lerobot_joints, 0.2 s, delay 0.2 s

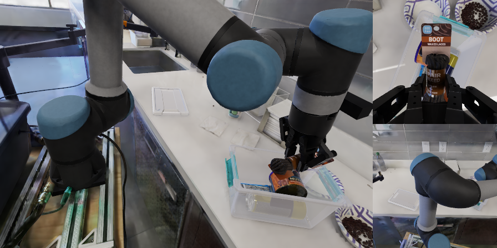R joints -230 -84 109 -125 -80 -42, 486 -301 185, 26 -3 -97, -12 -99 0, 31. Camera 87 -486 478, 39 73 -57, 91 -39 12
{"j1.pos": -229.8, "j2.pos": -84.5, "j3.pos": 108.6, "j4.pos": -125.2, "j5.pos": -79.8, "j6.pos": -42.1, "grip.pos": 36}

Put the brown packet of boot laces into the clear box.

{"j1.pos": -230.2, "j2.pos": -78.9, "j3.pos": 115.0, "j4.pos": -137.0, "j5.pos": -79.5, "j6.pos": -43.5, "grip.pos": 0}
